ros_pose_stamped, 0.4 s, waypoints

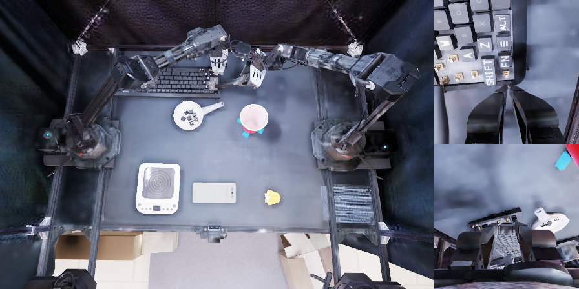R 232 -94 95, -4 58 -82, -95 22 20, 23. L 317 -15 32, 0 2 -100, 100 -2 0, 0. Camera -254 -15 1004, 25 1 -97, 1 -100 -1
right_pose: {position: {x: 0.2324, y: -0.0940, z: 0.0949}, orientation: {x: -0.569, y: 0.764, z: 0.255, w: 0.165}}
right_gripper: {position: 0.0231}
left_pose: {position: {x: 0.3168, y: -0.0145, z: 0.0322}, orientation: {x: -0.716, y: -0.698, z: -0.005, w: 0.006}}
left_gripper: {position: 0.0000}

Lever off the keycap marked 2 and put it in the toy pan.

right_pose: {position: {x: 0.2444, y: -0.0949, z: 0.0928}, orientation: {x: -0.652, y: 0.697, z: 0.214, w: 0.207}}
right_gripper: {position: 0.0000}
left_pose: {position: {x: 0.3164, y: -0.0133, z: 0.0239}, orientation: {x: -0.715, y: -0.699, z: -0.008, w: 0.015}}
